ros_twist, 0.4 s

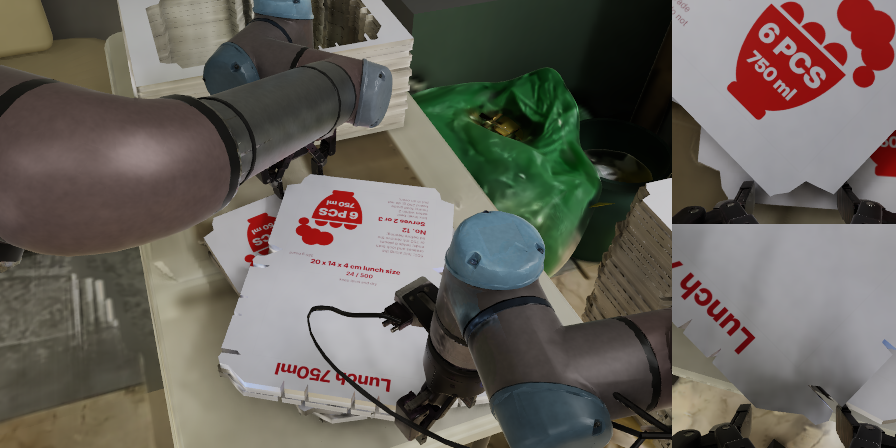R 366 -76 43, 4 2 -100, 60 -80 1, 70. L 768 126 45, -4 -2 -100, -60 80 0, 69. Camera -6 37 734, 71 2 -71, 3 -100 0

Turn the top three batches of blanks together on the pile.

right_twist: {linear: {x: 0.000, y: 0.000, z: 0.001}, angular: {x: 0.00, y: 0.00, z: 0.00}}
right_gripper: {position: 0.070}
left_twist: {linear: {x: -0.001, y: 0.000, z: 0.000}, angular: {x: 0.00, y: 0.00, z: 0.00}}
left_gripper: {position: 0.070}
